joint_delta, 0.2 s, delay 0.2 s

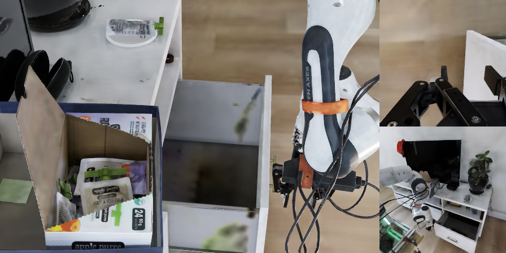R joints -30 90 6 -111 11 206 50, 323 -145 -228, 8 1 -100, 100 0 8, 52. Camera 432 829 747, 10 -77 -63, -99 -13 0

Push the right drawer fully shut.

R545535497610526440507501
